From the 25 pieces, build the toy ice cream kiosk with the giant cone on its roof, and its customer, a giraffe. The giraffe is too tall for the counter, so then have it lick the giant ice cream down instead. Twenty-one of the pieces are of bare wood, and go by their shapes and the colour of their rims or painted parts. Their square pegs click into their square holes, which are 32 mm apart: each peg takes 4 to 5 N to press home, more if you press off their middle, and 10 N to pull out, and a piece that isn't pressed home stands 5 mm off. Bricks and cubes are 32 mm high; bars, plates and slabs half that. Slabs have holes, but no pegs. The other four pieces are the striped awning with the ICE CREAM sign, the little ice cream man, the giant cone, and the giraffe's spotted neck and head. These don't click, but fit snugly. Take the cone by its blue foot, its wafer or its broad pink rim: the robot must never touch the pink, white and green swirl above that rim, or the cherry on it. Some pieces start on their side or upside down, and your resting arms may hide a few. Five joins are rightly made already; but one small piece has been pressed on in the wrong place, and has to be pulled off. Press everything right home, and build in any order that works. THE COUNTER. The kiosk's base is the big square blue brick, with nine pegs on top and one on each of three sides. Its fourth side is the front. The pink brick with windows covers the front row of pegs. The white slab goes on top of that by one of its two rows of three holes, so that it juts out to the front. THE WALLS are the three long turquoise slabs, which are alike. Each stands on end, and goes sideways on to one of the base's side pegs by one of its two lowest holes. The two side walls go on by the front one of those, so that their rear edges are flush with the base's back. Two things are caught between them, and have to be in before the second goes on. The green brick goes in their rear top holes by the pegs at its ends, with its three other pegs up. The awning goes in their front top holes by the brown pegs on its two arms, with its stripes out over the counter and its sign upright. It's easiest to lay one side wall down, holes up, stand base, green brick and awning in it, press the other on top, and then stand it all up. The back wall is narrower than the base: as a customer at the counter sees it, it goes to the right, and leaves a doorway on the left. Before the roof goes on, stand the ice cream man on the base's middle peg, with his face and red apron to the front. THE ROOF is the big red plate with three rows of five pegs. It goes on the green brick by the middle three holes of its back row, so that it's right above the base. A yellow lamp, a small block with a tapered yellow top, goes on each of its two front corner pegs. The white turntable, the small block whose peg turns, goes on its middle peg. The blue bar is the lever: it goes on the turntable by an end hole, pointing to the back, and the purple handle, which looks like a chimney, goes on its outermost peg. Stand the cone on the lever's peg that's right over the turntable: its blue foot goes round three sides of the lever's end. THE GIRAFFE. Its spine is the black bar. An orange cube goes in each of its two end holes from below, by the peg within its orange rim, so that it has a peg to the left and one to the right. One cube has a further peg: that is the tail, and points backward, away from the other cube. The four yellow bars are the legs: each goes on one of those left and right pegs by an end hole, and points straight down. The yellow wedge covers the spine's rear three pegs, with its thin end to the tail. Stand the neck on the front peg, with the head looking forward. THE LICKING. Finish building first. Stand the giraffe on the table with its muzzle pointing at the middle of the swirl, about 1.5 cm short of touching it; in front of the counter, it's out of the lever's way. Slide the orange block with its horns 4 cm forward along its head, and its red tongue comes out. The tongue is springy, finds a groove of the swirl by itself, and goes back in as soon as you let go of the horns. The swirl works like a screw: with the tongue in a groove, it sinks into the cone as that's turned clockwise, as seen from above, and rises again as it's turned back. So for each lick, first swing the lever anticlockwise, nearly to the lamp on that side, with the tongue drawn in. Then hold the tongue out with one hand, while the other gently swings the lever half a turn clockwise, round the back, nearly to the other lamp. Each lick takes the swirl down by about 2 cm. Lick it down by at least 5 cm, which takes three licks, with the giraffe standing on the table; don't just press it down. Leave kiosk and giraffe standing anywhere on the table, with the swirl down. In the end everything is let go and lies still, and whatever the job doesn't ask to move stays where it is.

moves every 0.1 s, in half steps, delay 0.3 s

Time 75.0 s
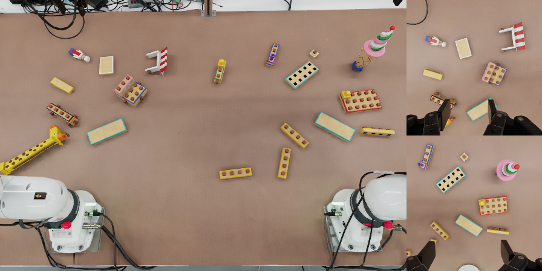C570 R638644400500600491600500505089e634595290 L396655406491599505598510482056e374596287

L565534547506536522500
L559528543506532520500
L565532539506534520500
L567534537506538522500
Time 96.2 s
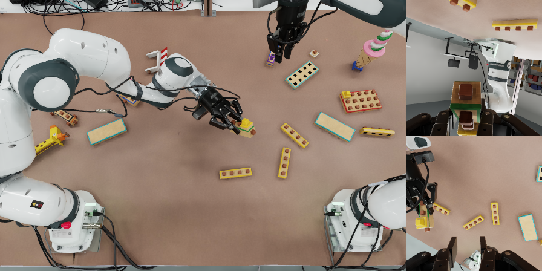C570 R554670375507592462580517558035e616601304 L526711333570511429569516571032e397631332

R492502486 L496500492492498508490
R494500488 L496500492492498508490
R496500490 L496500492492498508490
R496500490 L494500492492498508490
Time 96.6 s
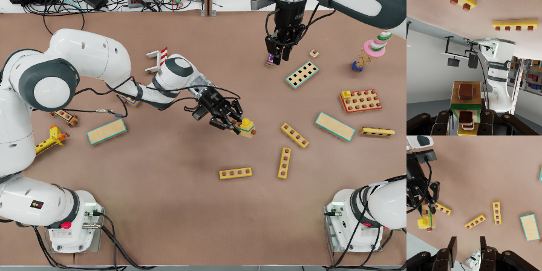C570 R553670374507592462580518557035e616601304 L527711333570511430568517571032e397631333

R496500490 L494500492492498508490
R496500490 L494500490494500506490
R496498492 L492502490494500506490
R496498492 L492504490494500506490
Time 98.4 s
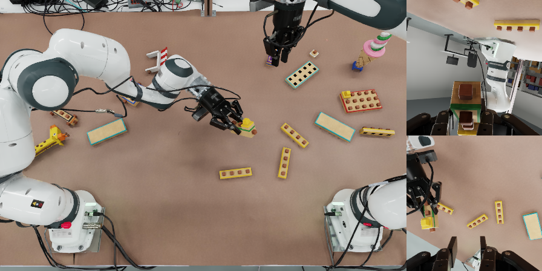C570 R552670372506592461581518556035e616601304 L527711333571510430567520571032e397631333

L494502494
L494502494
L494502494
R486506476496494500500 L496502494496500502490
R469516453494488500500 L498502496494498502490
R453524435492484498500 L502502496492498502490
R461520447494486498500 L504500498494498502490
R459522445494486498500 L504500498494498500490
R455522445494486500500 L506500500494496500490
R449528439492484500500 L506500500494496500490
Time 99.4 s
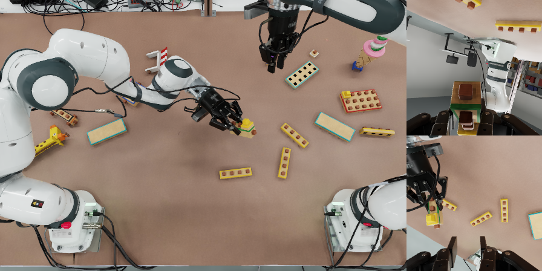C570 R547673365509590458578520560035e615601303 L527711333571509430567523571032e397631333

R459522455494486500500
R451526459494486498500
R439530463492484498500
R431534465490484498500
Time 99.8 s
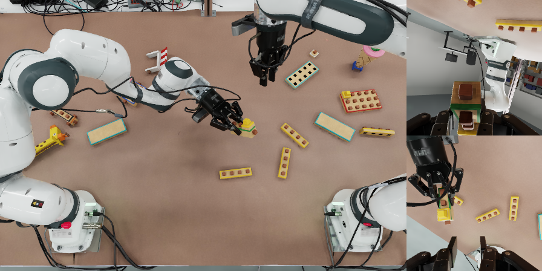C570 R541675355513588455573522564035e613601302 L527711333572508431566524571032e397632333

R436532475492486498500
R442532483492490498500
R450530491494492500500
R456528495494492500500
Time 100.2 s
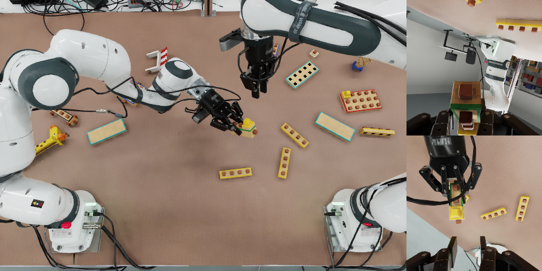C570 R534679347517587453569523569035e610602302 L528711333572507431566524571032e397632334

R458524497496492500500
R466524499
R472524502
R478524504
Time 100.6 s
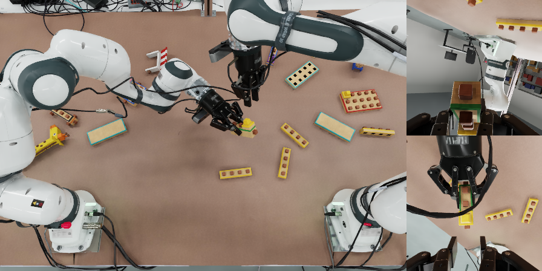C570 R530683344520585451566525571035e607604305 L528711333572507431566525571032e396632334

R480524504
R484522506
R486524504
R486524502
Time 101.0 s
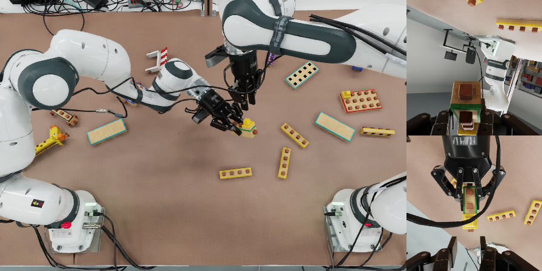C570 R529685342521585451565525571035e606605305 L528711333572507431566525571032e396632334

R486522502
R486518504
R486512506
R486510506
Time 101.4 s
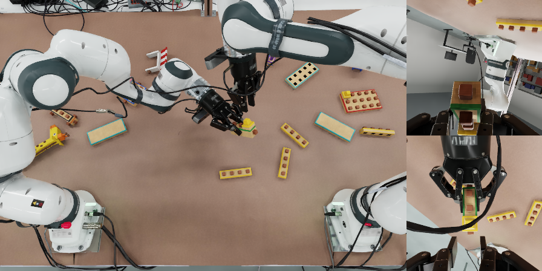C570 R529687342521584451565525571035e606605305 L528711333572507431566525571032e396632334

R486508508
R486508508
R486508508
R486508508
R486508508
R488508506
R492508506
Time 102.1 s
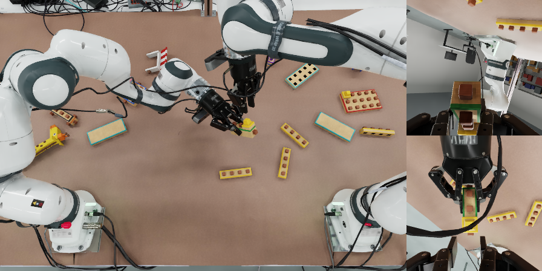C570 R528687342521585451565525571035e606605305 L528711333572507431566525571032e396632334

R494506504
R496506506
R496504506
R496504506
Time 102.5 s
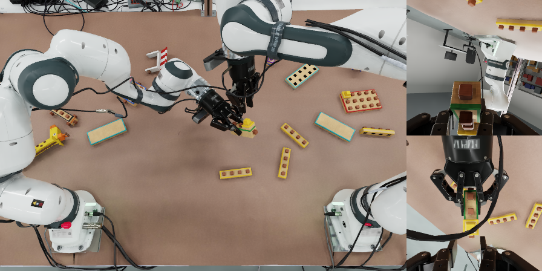C570 R527688342520585451565525571035e606605305 L528711333572507431566525571032e396632334

R496504506
R496504506
R496502504
R498502504
R498500504
R498500506
R498500506
R498500506
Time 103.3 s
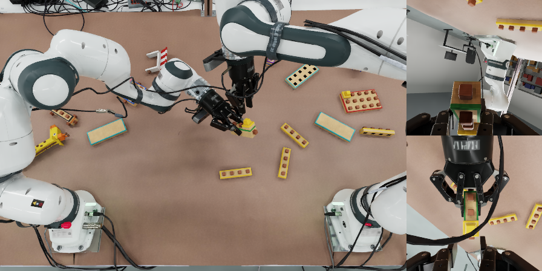C570 R527688342520585451565526571035e606605306 L528711333572507431566525571032e396632334

R498500506
R498498506
R502518496502500500500
R504534488504502500500
R506540484
R512540478
R516534476
R518526478
R518518480
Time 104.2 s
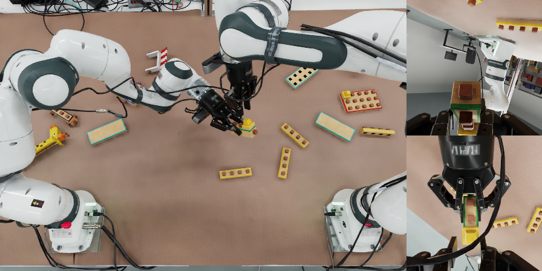C570 R526693341519585452565525571035e605606306 L528711333572507431566525571032e396632334

R518514482
R518510482
R518508482
R520508482
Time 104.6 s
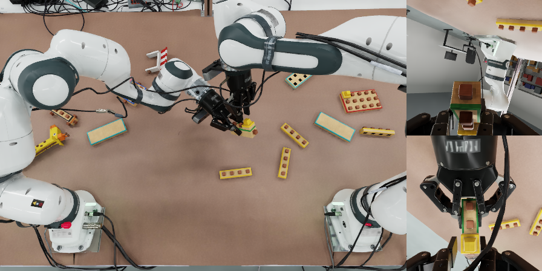C570 R527698339520585451566525571035e605606306 L528711333572507431566525571032e396632334

R518504484
R518500484
R516496486
R514494488
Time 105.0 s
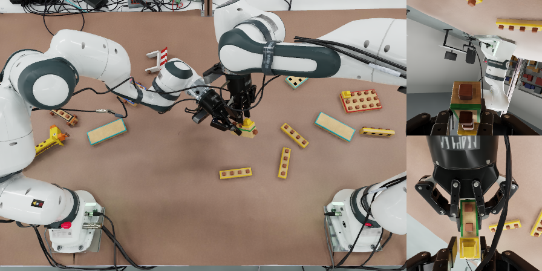C570 R527700338520585452566525571035e605605305 L528711333572507431566525571032e396632334

R514492490
R514492490
R514492490
R514494490
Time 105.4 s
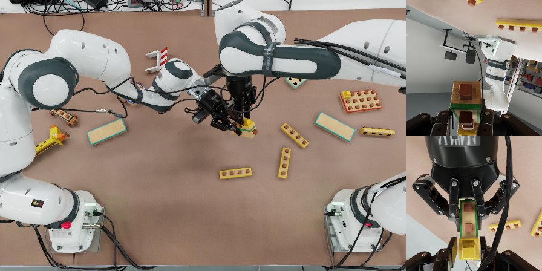C570 R527701338520585452566525571035e606605305 L528711333572507431566525571032e396632334

R514494490
R512494490
R510494492
R510496494502500502494
R508496494500500502494
R506496496500500502494
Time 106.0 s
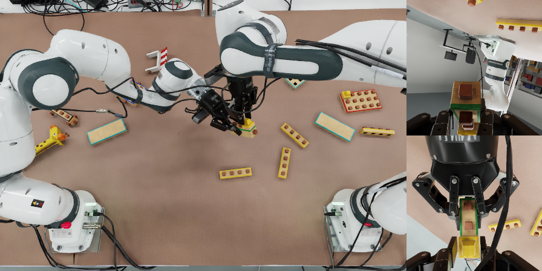C570 R528700337520586452566524571035e606604304 L528711333572507431566525571032e396632334

R506498496
R504498496
R504498496
R504498496
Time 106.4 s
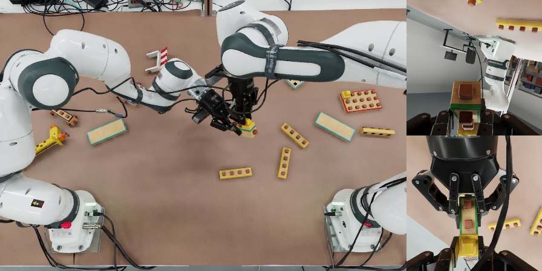C570 R529700337520586453566524572029e607604303 L528711333572507431566525571032e396632334

R504496496
R504496496
R504496496
R504496498500500502471
R504496498500500502471
R504498498500500502472
R504498500498500502482
R504498500498500502482
R504498500498500502482
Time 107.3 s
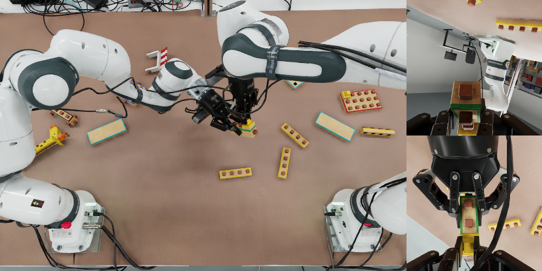C570 R529700337520586453566524572018e607604303 L528711333572507431565525571032e396632334

hold
hold
hold
hold
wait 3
